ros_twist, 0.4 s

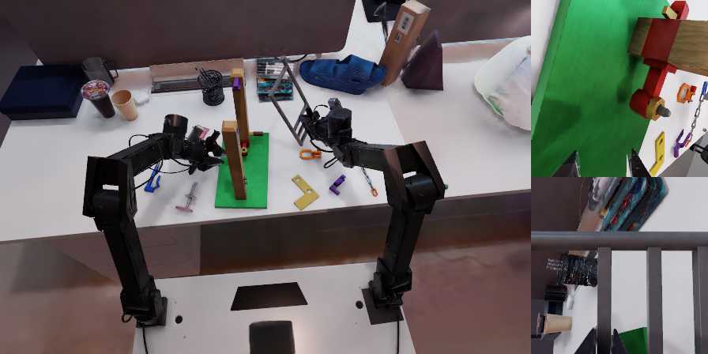R 518 -148 116, 84 43 -33, -13 -44 -89, 8. L 432 111 58, 24 -70 -68, 30 -61 73, 29. Camera -145 8 863, 52 -3 -85, -8 -100 -2

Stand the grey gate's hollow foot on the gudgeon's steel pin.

right_twist: {linear: {x: -0.152, y: 0.227, z: 0.046}, angular: {x: 0.59, y: -0.04, z: 0.50}}
right_gripper: {position: 0.000}
left_twist: {linear: {x: -0.028, y: 0.024, z: -0.015}, angular: {x: 0.15, y: -1.02, z: -0.86}}
left_gripper: {position: 0.028}
